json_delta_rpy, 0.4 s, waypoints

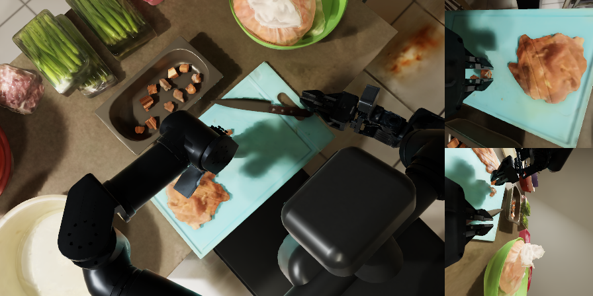R 253 -234 132, 90 32 -28, 32 -95 -6, 8. L 315 20 45, 2 -13 -99, 98 18 -1, 22. Camera 206 108 1012, 11 -11 -99, -68 -73 0

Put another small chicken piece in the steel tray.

{"right": {"position": {"x": 0.0, "y": 0.1, "z": 0.0}, "rotation": {"roll": 0.0, "pitch": 0.0, "yaw": 0.1}, "grip": 0.09}, "left": {"position": {"x": 48.0, "y": -35.8, "z": 46.1}, "rotation": {"roll": 4.3, "pitch": 0.3, "yaw": 26.1}, "grip": 0.15}}
